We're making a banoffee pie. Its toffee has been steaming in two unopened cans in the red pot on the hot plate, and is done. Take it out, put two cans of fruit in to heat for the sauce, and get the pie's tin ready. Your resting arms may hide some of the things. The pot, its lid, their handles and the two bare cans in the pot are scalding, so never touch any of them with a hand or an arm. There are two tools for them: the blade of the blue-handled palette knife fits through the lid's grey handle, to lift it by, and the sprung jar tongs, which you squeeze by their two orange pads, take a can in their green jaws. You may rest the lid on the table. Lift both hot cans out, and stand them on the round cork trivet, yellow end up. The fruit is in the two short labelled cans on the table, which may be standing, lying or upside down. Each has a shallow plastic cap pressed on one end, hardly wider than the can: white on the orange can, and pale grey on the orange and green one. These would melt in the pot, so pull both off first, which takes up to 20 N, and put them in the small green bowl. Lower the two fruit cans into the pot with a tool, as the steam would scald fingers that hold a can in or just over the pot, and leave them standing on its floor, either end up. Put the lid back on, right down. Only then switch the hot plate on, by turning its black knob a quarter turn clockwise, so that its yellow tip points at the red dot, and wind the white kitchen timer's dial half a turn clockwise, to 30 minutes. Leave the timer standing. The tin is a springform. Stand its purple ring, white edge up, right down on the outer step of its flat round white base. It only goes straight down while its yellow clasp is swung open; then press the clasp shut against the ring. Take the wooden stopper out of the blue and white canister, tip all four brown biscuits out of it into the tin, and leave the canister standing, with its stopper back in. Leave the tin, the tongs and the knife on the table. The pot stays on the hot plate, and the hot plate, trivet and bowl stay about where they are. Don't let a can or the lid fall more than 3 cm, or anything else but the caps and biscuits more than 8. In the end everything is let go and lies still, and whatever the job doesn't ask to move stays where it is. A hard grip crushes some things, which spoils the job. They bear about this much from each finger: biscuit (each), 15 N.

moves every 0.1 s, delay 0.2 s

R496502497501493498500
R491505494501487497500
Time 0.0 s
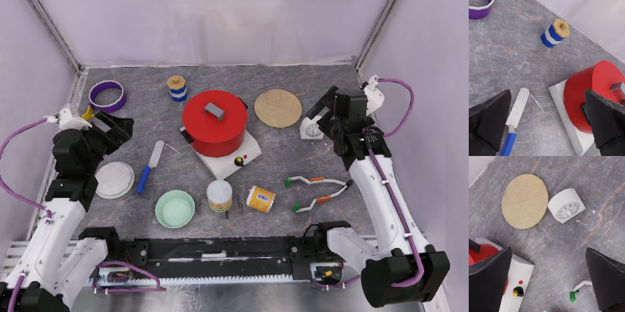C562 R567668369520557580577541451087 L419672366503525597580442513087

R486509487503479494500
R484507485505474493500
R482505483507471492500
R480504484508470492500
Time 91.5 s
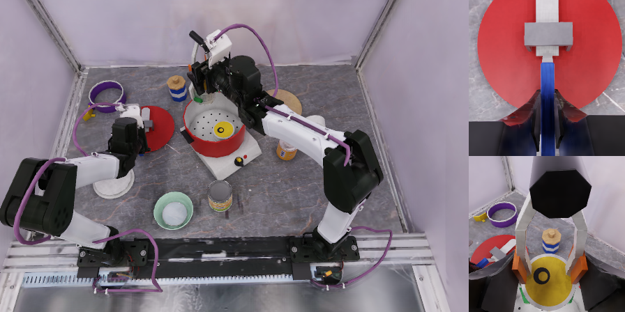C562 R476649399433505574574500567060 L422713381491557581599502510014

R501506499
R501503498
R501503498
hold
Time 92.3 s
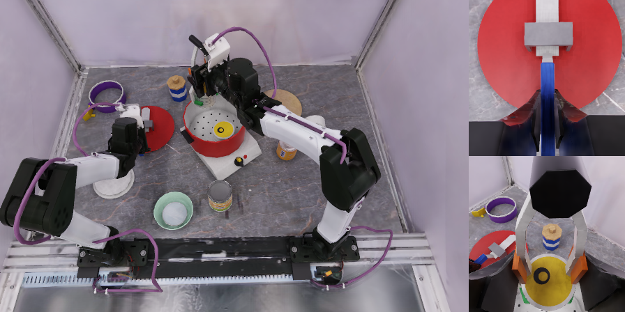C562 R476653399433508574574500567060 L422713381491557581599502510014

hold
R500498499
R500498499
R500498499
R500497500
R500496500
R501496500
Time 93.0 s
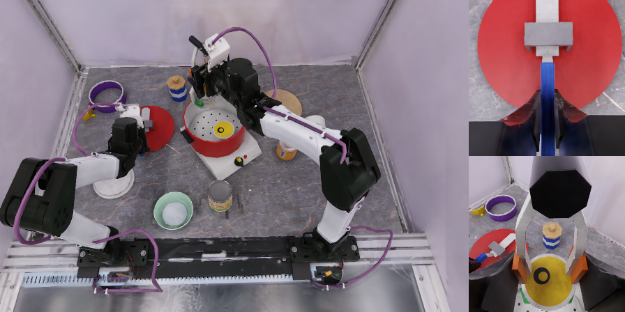C562 R476653399433509574574500567060 L422713381491557581599502510014

R512496508501505500490
R524496516501510500490
R541496527501515500490
R558497536501520500490
R568498541501522500490
R571499540501523500490
R568502536501521500490
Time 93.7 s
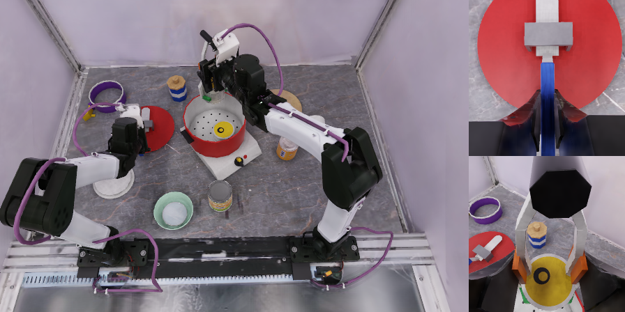C562 R488654408445509583583500555060 L422713381491557581599502510014

R565505534501520501490
R563509533501519501490
R564511533501519501490
R564516534501519501490
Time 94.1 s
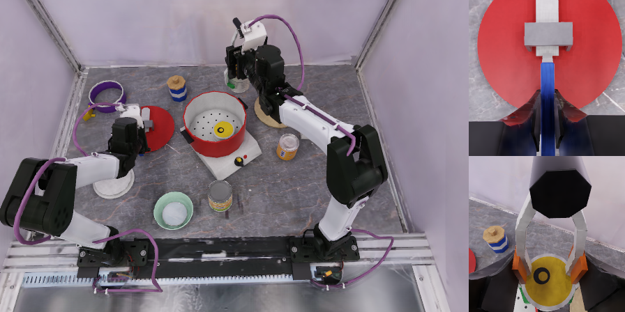C562 R506654418461509592592500539060 L422713381491557581599502510014

R563523535501518500490
R562531534500518500490
R562535533500518500490
R554536527501516500490
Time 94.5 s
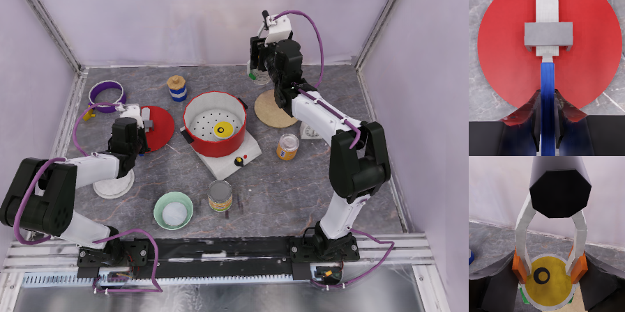C562 R525656427478508597598500522060 L422713381491557581599502510014

R546537522501514500490
R528534514502509501490
R513530510503505501490
R504534506504503501490
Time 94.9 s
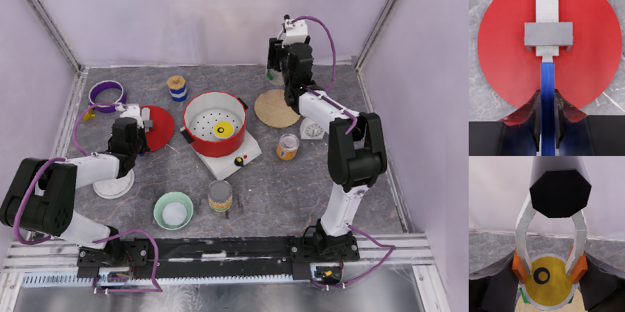C562 R541666434493510599600500507060 L422713381491557581599502510014

R502538506504502501490
R502547505503502501490
R502555504
R502552503
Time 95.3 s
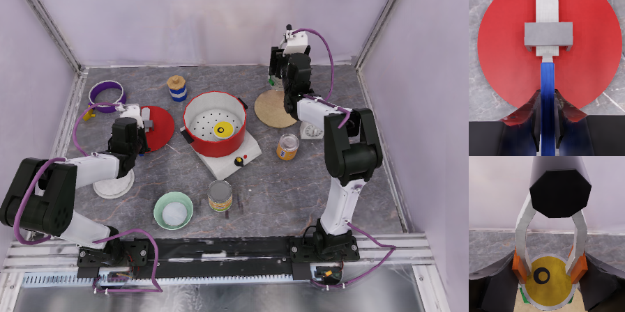C562 R543677436496509599600500504060 L422713381491557581599502510014

R502545502502501500490
R502530502
R501518503503501500490
R501510503504501500490
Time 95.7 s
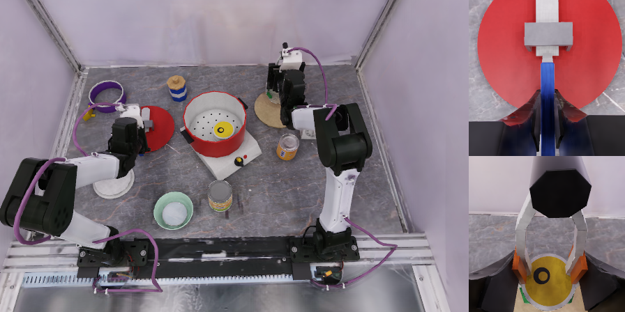C562 R543692435496512599600500504060 L422713381491557581599502510014

R501509502503501500490
R502510501
R502512501
R502512500
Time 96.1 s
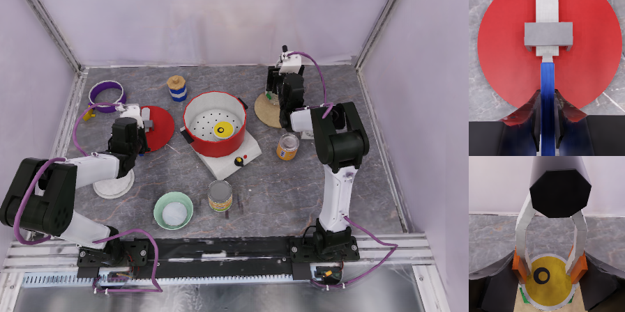C562 R543693436496510599600500504060 L422713381491557581599502510014

R502513500
R502512500
R502513500
R502512499
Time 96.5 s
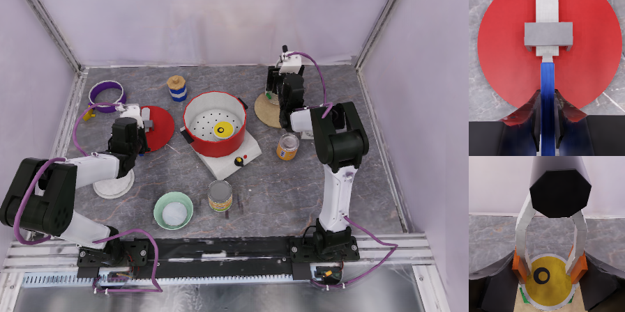C562 R543693436496509600600500504060 L422713381491557581599502510014

R502509499
R502502500
R501502500
hold
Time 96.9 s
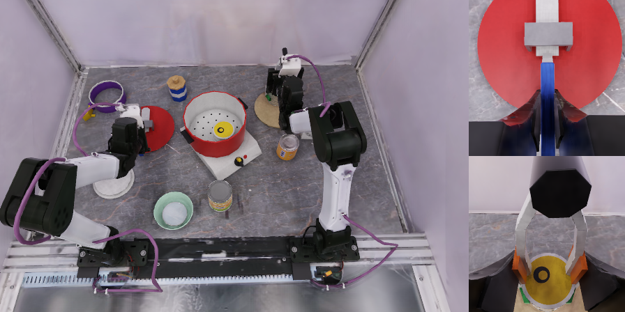C562 R543696436497509600600500503060 L422713381491557581599502510014

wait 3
R500502500499500500514
R500501500499500500506
R500502500499500500506
R500506499497500499495
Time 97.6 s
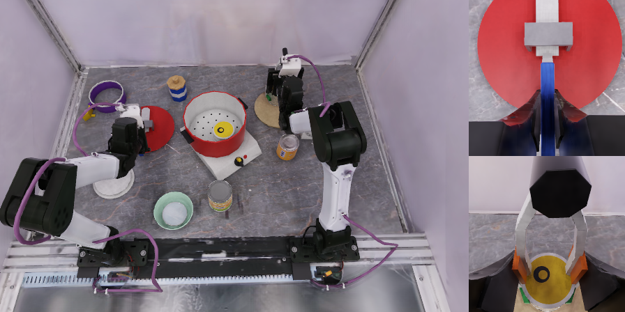C562 R543695436497508600600500503066 L422713381491557581599502510014

R500509498496499499500
R500509498496499499500
R500509498496499499500
R499509498496499499500
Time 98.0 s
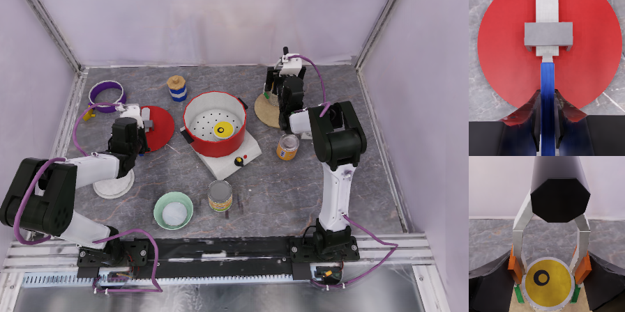C562 R543694436497506600600501503069 L422713381491557581599502510014

R499507499497499499500
R499504499
R499502499
R499500500
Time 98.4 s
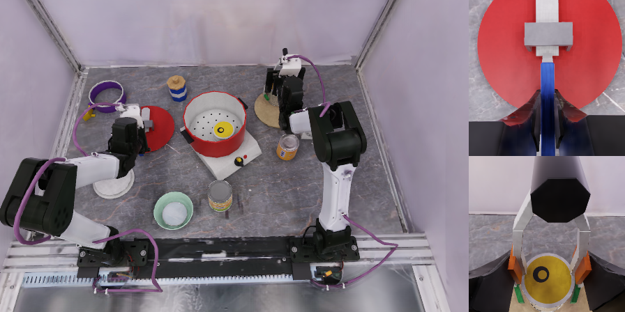C562 R543696436497509600600500503069 L422713381491557581599502510014

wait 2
R500495500
R499492499499500500500
R499483499
R499474499
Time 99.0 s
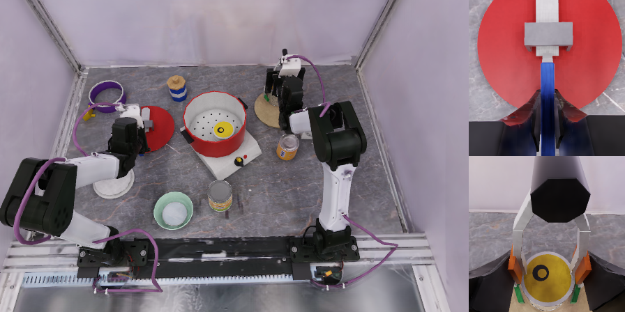C562 R543697436497510599600500503069 L422713381491557581599502510014

R500462500
R500452501
R500443503504500501500
R500437504504500501500
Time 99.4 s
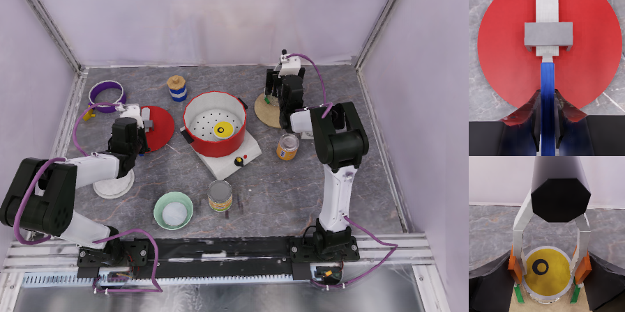C562 R544696435497515599600499503069 L422713381491557581599502510014

R499434503505500501500
R500434503505501501500
R500451501505501501500
R500467501503501501500
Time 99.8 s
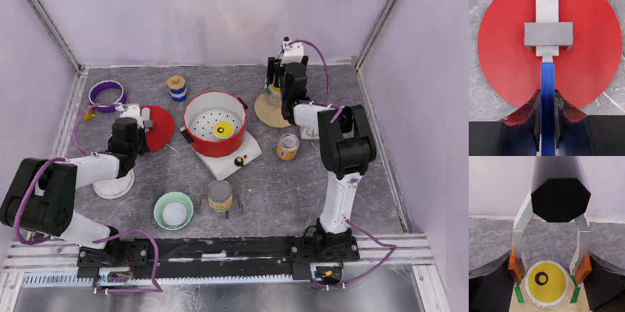C562 R543683436497513599600499503069 L422713381491557581599502510014

R501481499
R501486500
R501483501503500501500
R500481501504500501500
